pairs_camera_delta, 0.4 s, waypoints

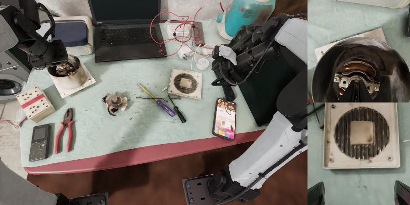R 246 -107 558, -57 29 77, 20 -86 47, 75. L -345 -150 510, -21 2 98, 94 -28 21, 4. Camera 533, 6 -46 -89

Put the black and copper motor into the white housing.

R: position x=+0 y=+0 z=+0 rotation rx=+0.0 ry=+0.0 rz=+0.0 grip=-1 | L: position x=+4 y=+9 z=+17 rotation rx=-0.1 ry=-0.1 rz=-0.1 grip=-4
